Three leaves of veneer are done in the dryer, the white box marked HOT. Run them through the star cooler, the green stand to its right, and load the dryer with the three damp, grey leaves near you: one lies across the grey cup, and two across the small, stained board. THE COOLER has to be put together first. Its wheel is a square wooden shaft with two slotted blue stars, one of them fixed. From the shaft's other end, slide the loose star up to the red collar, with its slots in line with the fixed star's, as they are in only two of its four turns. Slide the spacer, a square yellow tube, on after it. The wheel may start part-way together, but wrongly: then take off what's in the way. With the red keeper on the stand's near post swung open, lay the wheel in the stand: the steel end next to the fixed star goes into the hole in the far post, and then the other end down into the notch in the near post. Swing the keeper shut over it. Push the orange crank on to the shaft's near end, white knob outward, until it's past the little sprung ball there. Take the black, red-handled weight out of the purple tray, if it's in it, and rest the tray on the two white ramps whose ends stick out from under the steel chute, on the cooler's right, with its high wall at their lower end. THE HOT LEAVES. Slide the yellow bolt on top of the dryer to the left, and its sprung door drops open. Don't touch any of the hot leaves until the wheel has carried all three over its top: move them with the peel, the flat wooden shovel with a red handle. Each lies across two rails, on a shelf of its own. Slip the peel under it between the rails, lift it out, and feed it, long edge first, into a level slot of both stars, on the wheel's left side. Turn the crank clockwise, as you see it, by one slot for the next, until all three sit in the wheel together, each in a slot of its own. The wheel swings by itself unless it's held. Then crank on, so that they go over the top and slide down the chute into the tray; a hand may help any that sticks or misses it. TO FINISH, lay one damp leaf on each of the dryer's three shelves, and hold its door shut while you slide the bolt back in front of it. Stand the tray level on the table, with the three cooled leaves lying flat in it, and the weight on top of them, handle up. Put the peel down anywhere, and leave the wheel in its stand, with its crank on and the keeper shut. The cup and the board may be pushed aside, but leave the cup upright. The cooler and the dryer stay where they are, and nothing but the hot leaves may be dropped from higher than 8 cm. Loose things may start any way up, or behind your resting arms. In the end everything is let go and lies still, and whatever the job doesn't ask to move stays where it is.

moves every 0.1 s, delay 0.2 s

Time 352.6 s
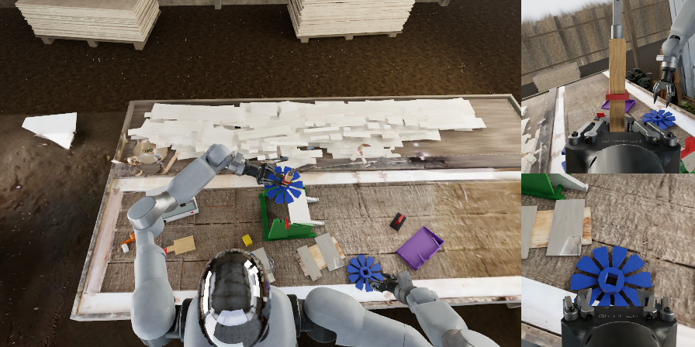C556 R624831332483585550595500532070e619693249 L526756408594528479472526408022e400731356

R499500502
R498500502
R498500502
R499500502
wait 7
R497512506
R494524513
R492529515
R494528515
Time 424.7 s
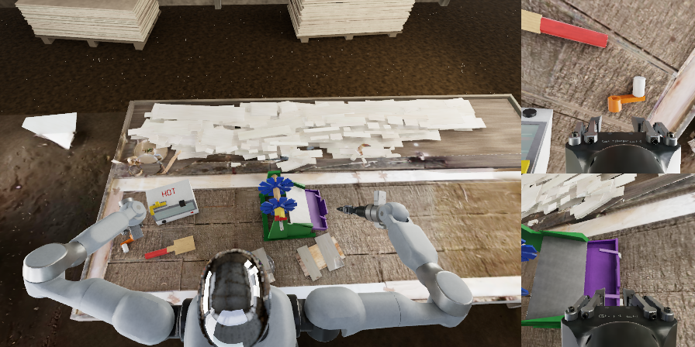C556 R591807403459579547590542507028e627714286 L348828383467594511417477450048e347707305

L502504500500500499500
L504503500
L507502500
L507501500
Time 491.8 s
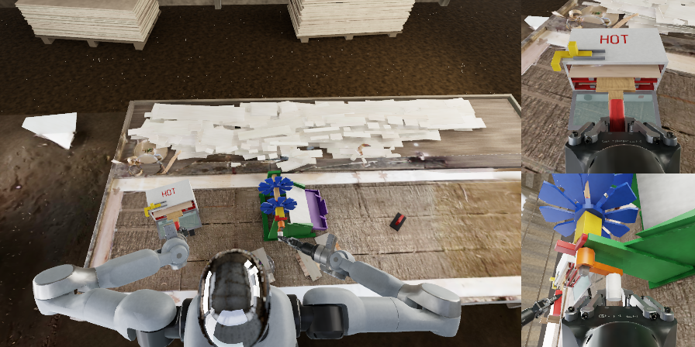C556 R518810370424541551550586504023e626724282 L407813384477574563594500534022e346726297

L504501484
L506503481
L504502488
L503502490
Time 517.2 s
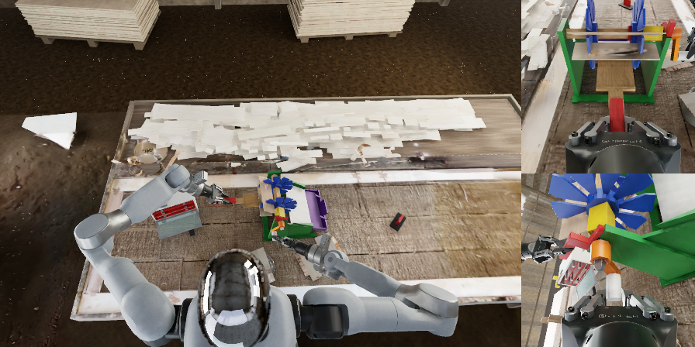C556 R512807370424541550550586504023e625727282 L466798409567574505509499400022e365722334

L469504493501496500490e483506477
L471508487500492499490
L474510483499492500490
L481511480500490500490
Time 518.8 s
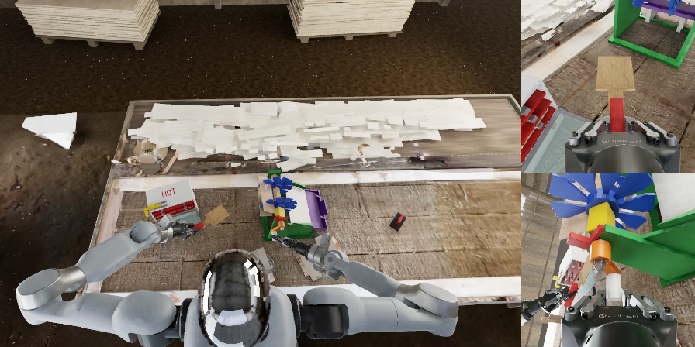C556 R512807370424541550550586504023e625727282 L429818384551574544565500424022e344717289

L489511479499482499490
L488511481499481499490
L491508486499481499490
L492509486499481500490
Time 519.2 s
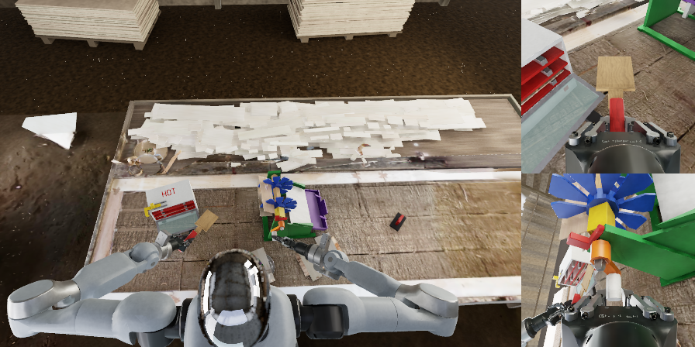C556 R512807370424541550550586504023e625727282 L422824377537574556584500445022e343714282

L494506490500481500490
L497505490499482499490
L497503493499482499490
L496502496499481499490
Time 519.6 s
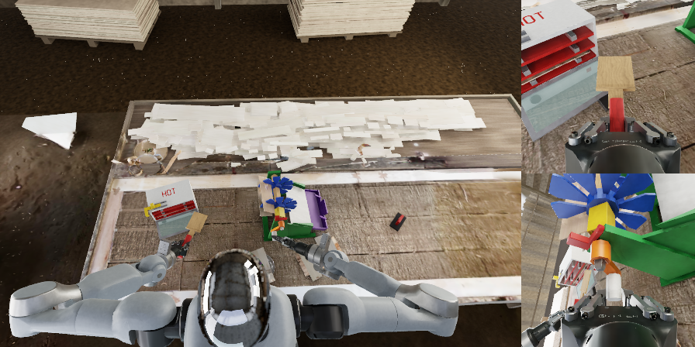C556 R512807370424541550550586504023e625727282 L417827374519574564596500472022e343716283

L498503496499481499490e503522510
L498502496500482500490e505525510
L501501497500489500490
L500500499500490499490
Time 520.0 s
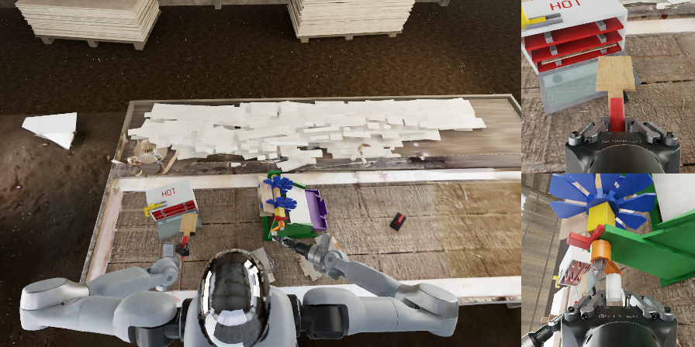C556 R512807370424541550550586504023e625727282 L414828373500575566600500500022e344722288

L495500500500484499490
L499500499500489500490
L501500499500490500490
L495501499500484500490
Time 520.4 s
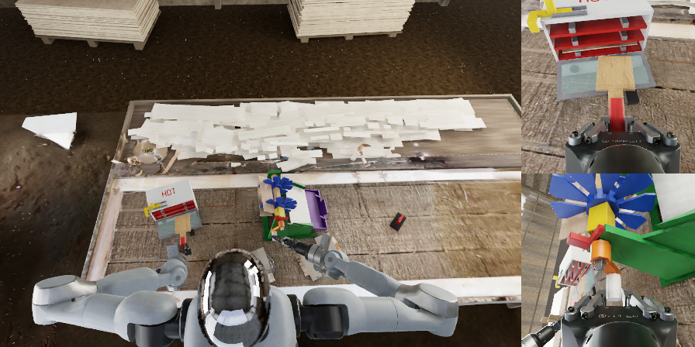C556 R512807370424541550550586504023e625727282 L412829373488575565598500519022e346729292

L499501500500489499490
L500501501500497500490
hold
hold
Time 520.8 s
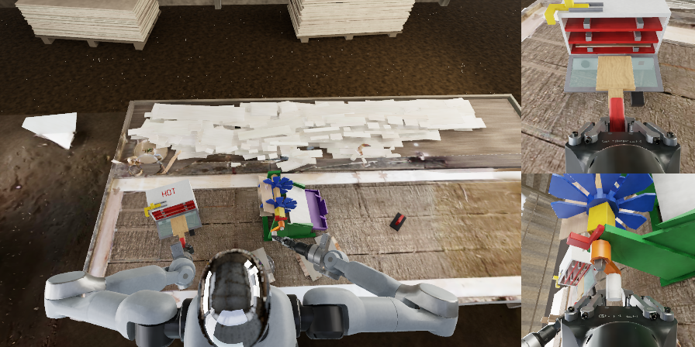C556 R512807370424541550550586504023e625727282 L411829372478575562594500533022e348735296

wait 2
L498500506501500500490
L495500512
L494500517
L493498519
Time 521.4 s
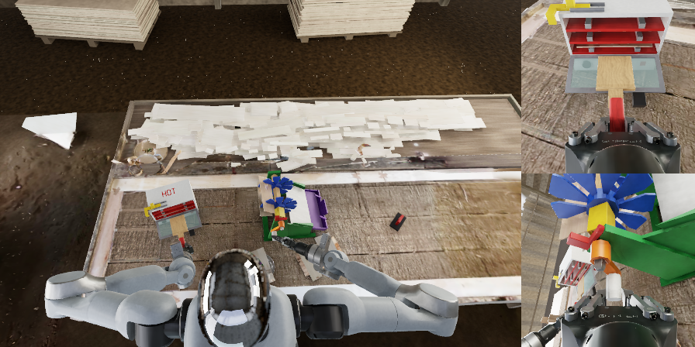C556 R512807370424541550550586504023e625727282 L411830373478575562594500534022e348735296

L493499520
L493500521
L492500525
L490499528
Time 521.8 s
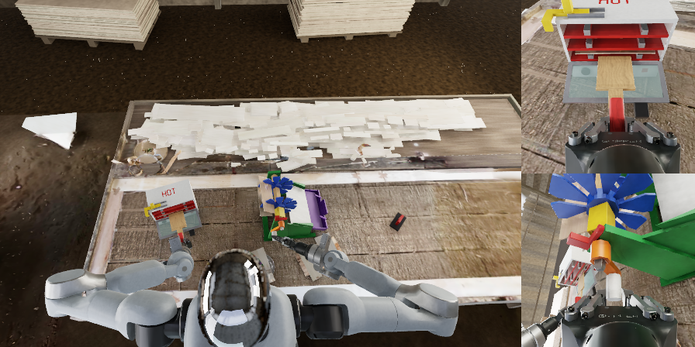C556 R512807370424541550550586504023e625727282 L408830380478575562594500533022e348735297

L489498530
L489497529
L493494518e501503499
L497490508e499501495
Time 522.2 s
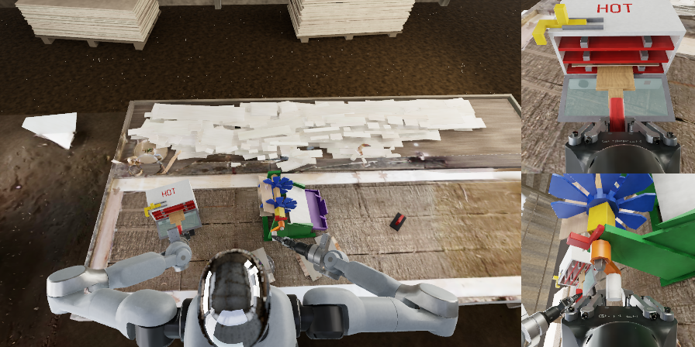C556 R512807370424541550550586504023e625727282 L405831390478575562594500533022e349735299

L502494496
L503497491
L506499483
L508500477
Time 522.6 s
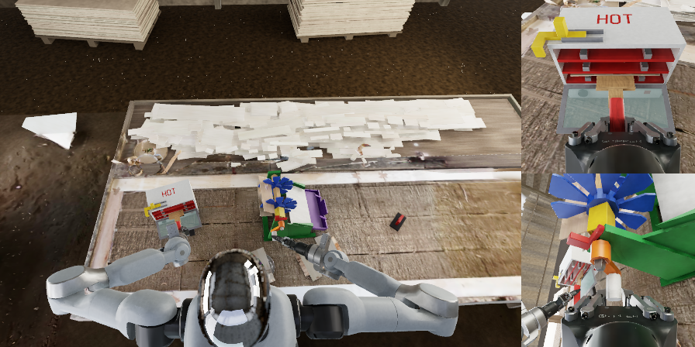C556 R512807370424541550550586504023e625727282 L404828392478574563594500534022e349735298

L511501474
L510500473
L509500475
L509500478
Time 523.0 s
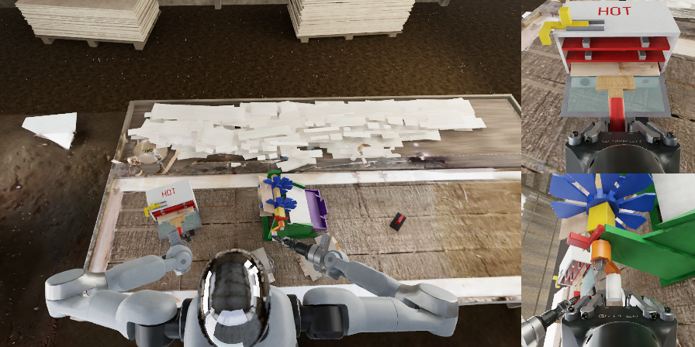C556 R512807370424541550550586504023e625727282 L407828384478574563594500534022e348735297

L507499483
L504499490
L503500492
L503500492
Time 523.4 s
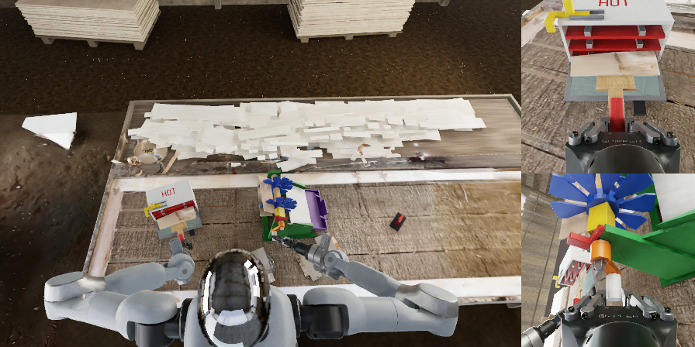C556 R512807370424541550550586504023e625727282 L410828376478574563594500534022e348735295

L504500490
L503499492e500503494
L503500493e500503494
L502500493
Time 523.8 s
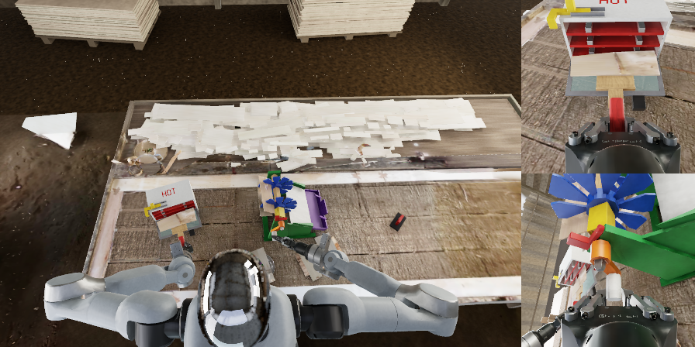C556 R512807370424541550550586504023e625727282 L411828373478574563594500534022e348735295

L503499494
L503499495
L501500497
hold
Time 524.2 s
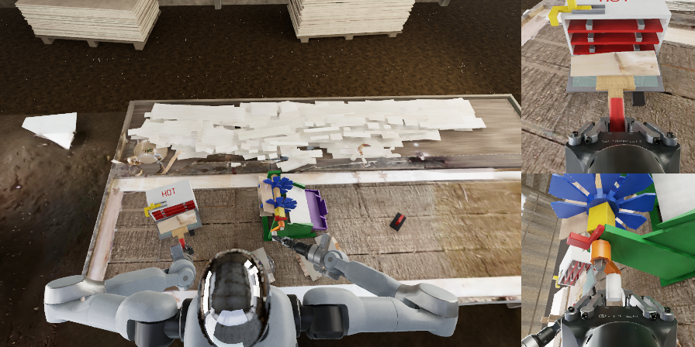C556 R512807370424541550550586504023e625727282 L411828371478574563594500534022e348736293

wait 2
R494493499 L504497496500508499490
R488486499 L507495493500515499490
R487479499 L505495489500518501490
R490478499 L507495489500519500490
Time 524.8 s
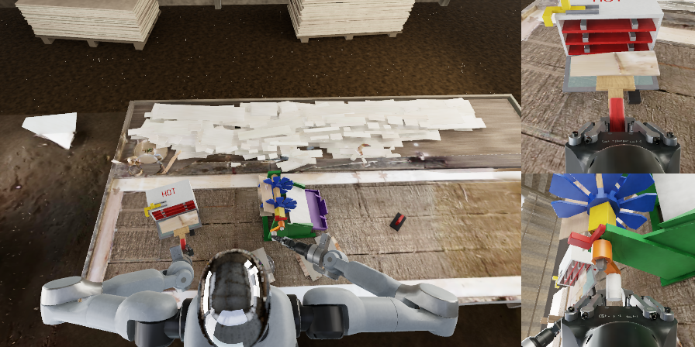C556 R510806370425542551551586504023e625726282 L413827370483574565596499526022e347733291

R495487499 L507496489499519500490
R499496500 L506495490499518501490
L506495490500518500490
R501501500 L506494491500518500490
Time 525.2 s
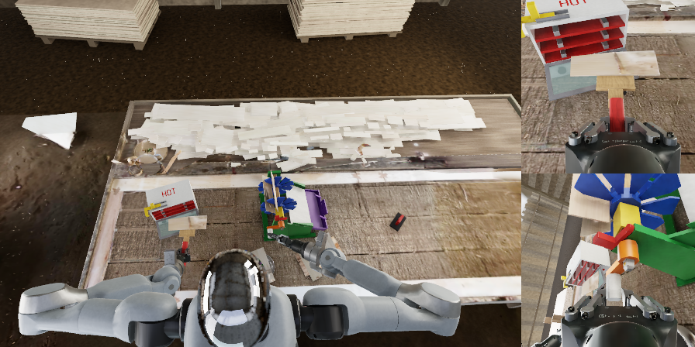C556 R507799369424541551550587505023e626725282 L416826366501574567600499499022e343720283

R501501499 L504495492500518501490
R501501499 L505495493500518501490
R502501499 L505494497500518501490
R502502500 L506492501500518500490
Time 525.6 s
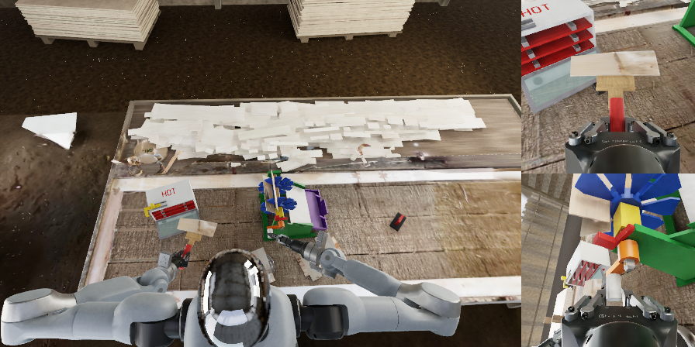C556 R506799369424541551550587505023e626725282 L420824361520575564596499472022e342710277

R501502500 L506490505501518500490
R501502499 L506490507501518501490
R502502499 L509489511501518501490
R502502500 L510487515501518500490
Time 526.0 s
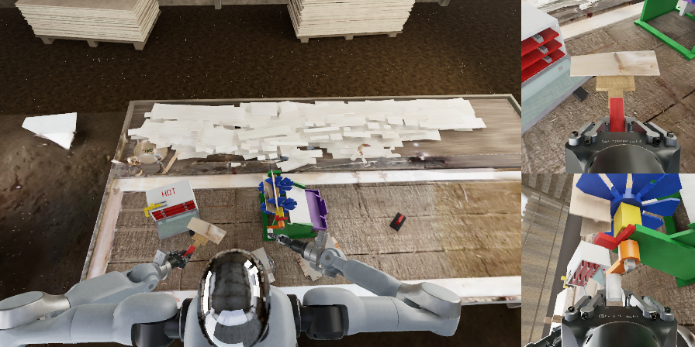C556 R507799369424541551550587505023e626725282 L424821359536575555585498447022e342705274

R501502500 L513486521501518500490
R501502499 L514485525501517500490
R502502499 L516483530502516500490
R502502500 L515483533502516500490
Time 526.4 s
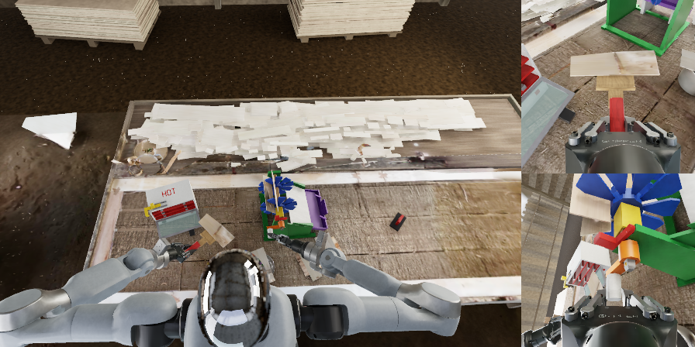C556 R507799369424541551550587505023e626725282 L429816363550575543567498426022e342707275

R501502500 L511486527501511500490
R501502499 L509487529501508500490
R502502499 L513487529501510500490
R502502500 L516483535501511500490e508534529
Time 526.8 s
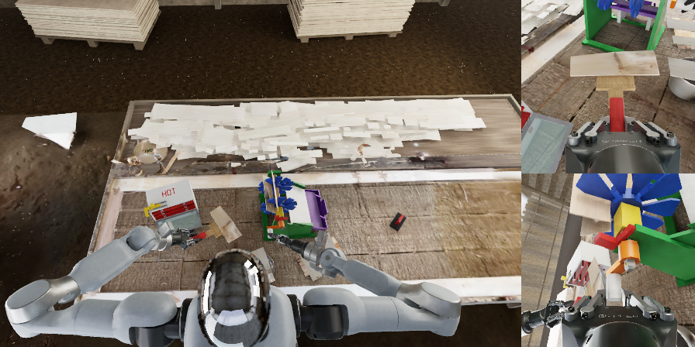C556 R507799369424541551550587505023e626725282 L435811372558575533550499414022e343717283

R501502500 L508489524501506500490e506524517
R501502499 L509490524501505499490
R502502499 L512490525500509500490
R502502500 L517482536501510499490
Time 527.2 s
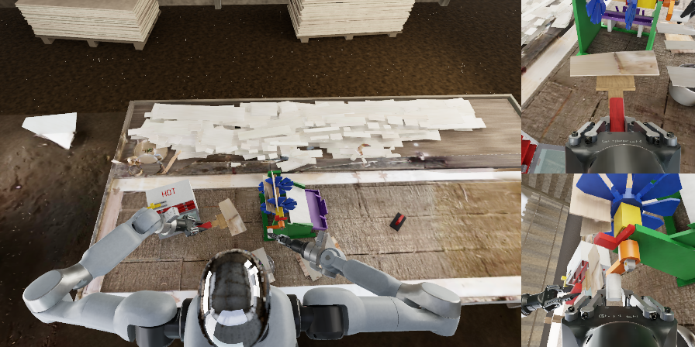C556 R507799369424541551550587505023e626725282 L440807382561575525538499408022e346727292

R501502500 L507488525501505500490
R501502499 L508490524500505500490
R502502499 L513489526499509500490
R502502500 L516484533501510499490
